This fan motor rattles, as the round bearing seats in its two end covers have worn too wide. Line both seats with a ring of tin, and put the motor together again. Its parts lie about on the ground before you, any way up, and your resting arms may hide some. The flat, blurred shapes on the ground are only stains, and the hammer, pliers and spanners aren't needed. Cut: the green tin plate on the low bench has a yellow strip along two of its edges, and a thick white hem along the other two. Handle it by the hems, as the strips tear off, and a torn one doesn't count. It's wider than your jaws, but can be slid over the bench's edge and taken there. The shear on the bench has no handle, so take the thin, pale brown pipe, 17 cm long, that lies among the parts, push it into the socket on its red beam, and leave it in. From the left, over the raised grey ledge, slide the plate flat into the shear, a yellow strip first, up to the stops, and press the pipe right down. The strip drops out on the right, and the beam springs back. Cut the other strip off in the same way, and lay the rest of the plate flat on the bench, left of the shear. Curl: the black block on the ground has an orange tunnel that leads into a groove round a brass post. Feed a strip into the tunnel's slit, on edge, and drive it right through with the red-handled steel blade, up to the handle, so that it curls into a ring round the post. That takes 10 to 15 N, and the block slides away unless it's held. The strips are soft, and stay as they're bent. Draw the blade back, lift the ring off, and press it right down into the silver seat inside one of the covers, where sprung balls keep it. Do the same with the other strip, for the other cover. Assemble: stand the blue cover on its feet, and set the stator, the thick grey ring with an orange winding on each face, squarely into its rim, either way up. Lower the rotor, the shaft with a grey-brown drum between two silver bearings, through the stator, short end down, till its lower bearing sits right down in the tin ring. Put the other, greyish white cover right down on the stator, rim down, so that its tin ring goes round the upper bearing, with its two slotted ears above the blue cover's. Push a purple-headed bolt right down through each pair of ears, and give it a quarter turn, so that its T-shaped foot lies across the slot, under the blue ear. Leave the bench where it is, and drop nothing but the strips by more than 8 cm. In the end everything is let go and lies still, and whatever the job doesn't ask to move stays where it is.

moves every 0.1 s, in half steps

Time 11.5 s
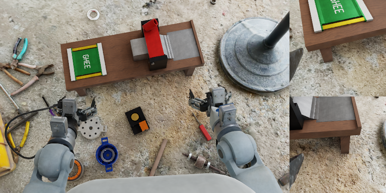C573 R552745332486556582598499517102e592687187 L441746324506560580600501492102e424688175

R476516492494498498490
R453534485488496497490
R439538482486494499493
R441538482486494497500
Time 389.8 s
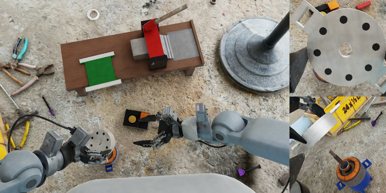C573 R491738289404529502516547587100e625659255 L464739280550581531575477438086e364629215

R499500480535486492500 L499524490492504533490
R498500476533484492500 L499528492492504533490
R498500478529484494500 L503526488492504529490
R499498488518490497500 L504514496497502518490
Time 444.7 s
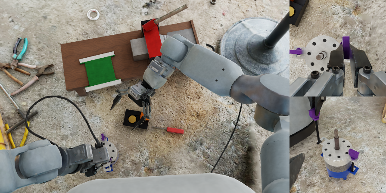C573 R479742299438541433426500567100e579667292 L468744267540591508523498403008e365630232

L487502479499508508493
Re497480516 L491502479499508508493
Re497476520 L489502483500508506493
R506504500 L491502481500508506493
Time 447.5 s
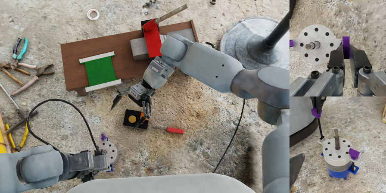C573 R479742299439541432426500567100e579663295 L465747263535594505516499401008e365629234

L496506500
L498502500
L498502500
L498502500
L498502500
L496502500
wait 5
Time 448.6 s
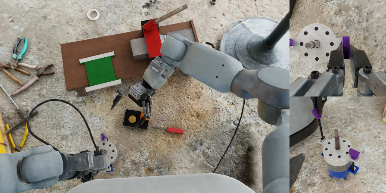C573 R479742299439541432426500567100e579663295 L464747263534594505516499401008e365630234

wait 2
L500504500
L502508502
L502512502
L502512500
L500508500
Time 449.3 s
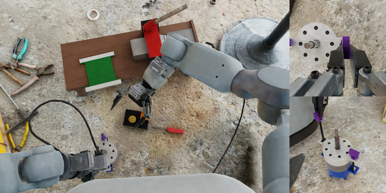C573 R479742299439541432426500567100e579663295 L464749263534594505516499401008e365631235

hold
hold
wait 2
L502518500
L502538500
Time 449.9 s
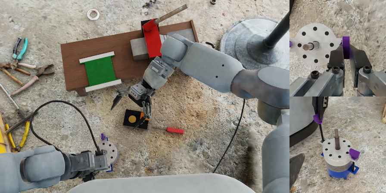C573 R479742299439541432426500567100e579663295 L465752263535594505516500401008e366632236

L498546498
L496542498
L496530498
L496524498
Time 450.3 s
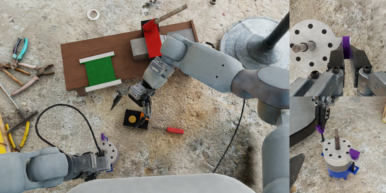C573 R479742299439541432426500567100e579663295 L464759263534594505516499401008e367636239

L498522500
L498520500
L498516500
L500514498
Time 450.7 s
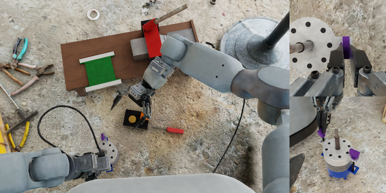C573 R479742299439541432426500567100e579663295 L464762263534594505516500401008e368638241

L500510498
L500512498e505498516
L500514500e505498518
L498508502
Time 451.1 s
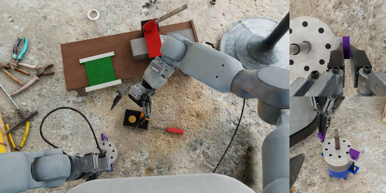C573 R479742299439541432426500567100e579663295 L464765263534594505516499401008e369638243

hold
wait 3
L500504500
L500508500
L500510500
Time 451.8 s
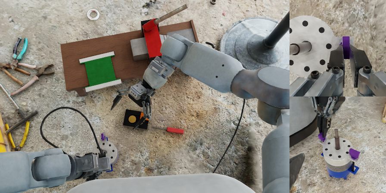C573 R479742299439541432426500567100e579663295 L464766263534594505516499401008e369639244

L498512500
L498508500
hold
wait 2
L498502498502516500493
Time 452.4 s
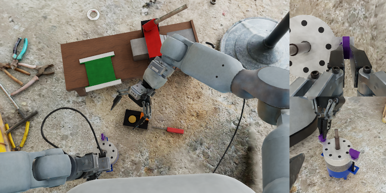C573 R479742299439541432426500567100e579663295 L465767263535594504513500401008e370639245

L498502498502532500493
L498502500500538500493
L496502502500538500493
L496502502500536502493
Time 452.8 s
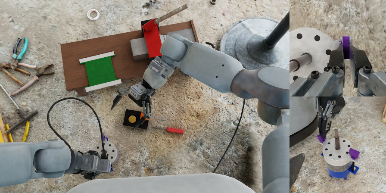C573 R479742299439541432426500567100e579663295 L465767263535593495486500401008e371637250

L496502502500536502493
L496502502500538500493
L496502500500538500493
L496502500500538502493
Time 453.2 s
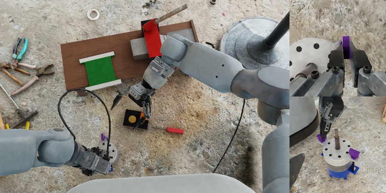C573 R479742299439541432426500567100e579663295 L466767263533593486459500409008e374636258

L494502500500538502493
L494502500500538502493
L496502500500538502493
L496502500500538500493e518504527
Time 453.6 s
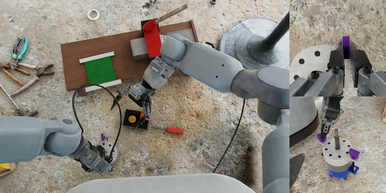C573 R479742299439541432426500567100e579663295 L466767263527594477434500425008e379635266

L496502500500538500493e518506525
L498502500500536502493
L498502500500536502493
L498502500500538500493
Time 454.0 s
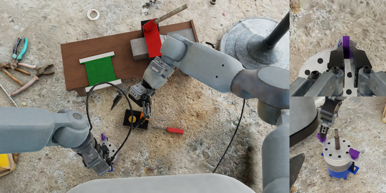C573 R479742299439541432426500567100e579663295 L466767263519594471416500446008e384635272

L496502500500538500493
L496502500500538502493
L496502500500538502493
L496502500500538502493
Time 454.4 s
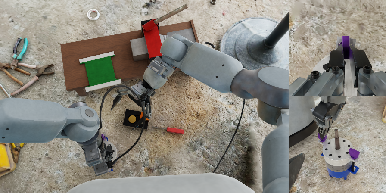C573 R479742299439541432426500567100e579663295 L466767263510594466404500471008e390635279

L496502500500538500493e526506524
L496502500500522500493e513508509
hold
hold
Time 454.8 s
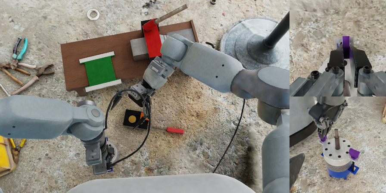C573 R479742299439541432426500567100e579663295 L466767262506594465401500484008e393635282

hold
L500502500500500502514
L500502500500500502512
L500502500500500500509
hold
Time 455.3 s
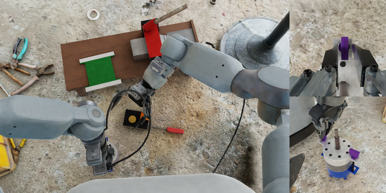C573 R479742299439541432426500567100e579663295 L465767262505594465401499485018e393635282

hold
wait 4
L494462502
L484426501
L460420497
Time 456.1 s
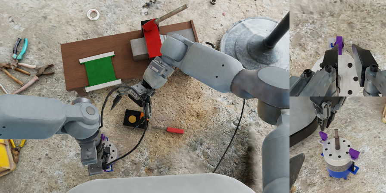C573 R479742299439541432426500567100e579663295 L462758262505594465401499484018e388630278

L438430492
L423440486
L421440484e431458405
L455464489e458480437
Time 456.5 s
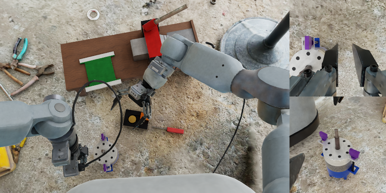C573 R479742299439541432426500567100e579663295 L447747260505593465401499484018e375620264

L492488497
L504496502
L502498502
L504498502
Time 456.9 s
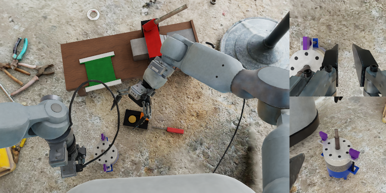C573 R479742299439541432426500567100e579663295 L446746260505593465401499484018e374620262

L504498502
hold
hold
hold
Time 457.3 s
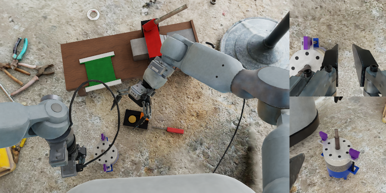C573 R479742299439541432426500567100e579663295 L447746260505594465401499484018e374620262

hold
hold
hold
hold
